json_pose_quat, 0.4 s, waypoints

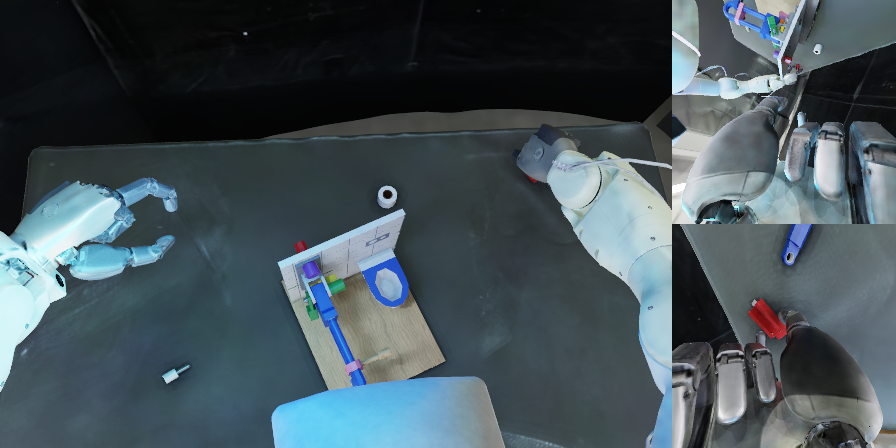R 621 -365 21, 28 -42 -86, -87 -50 -4, 39, tips -45 -71 200, -41 -117 199, -20 -77 98, -1 -80 91, 17 -86 81. L 437 244 334, 9 -72 -69, 97 -9 22, 30, tips -47 79 196, -45 116 196, -20 75 101, 1 78 94, 18 84 83. Camera 176 51 1037, 33 -2 -94, -6 -100 0
{"right": {"position": [0.621, -0.365, 0.021], "rotation": [0.116, 0.832, -0.489, 0.237], "gripper": 0.039, "thumb": [-0.045, -0.071, 0.200], "index": [-0.041, -0.117, 0.199], "middle": [-0.020, -0.077, 0.098], "ring": [-0.001, -0.080, 0.091], "little": [0.017, -0.086, 0.081]}, "left": {"position": [0.437, 0.244, 0.334], "rotation": [0.334, 0.708, 0.585, -0.213], "gripper": 0.030, "thumb": [-0.047, 0.079, 0.196], "index": [-0.045, 0.116, 0.196], "middle": [-0.020, 0.075, 0.101], "ring": [0.001, 0.078, 0.094], "little": [0.018, 0.084, 0.083]}}

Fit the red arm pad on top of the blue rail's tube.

{"right": {"position": [0.622, -0.366, 0.016], "rotation": [0.117, 0.832, -0.488, 0.235], "gripper": 0.042}, "left": {"rotation": [0.335, 0.708, 0.585, -0.213], "gripper": 0.032, "thumb": [-0.046, 0.079, 0.196], "ring": [0.000, 0.078, 0.094]}}
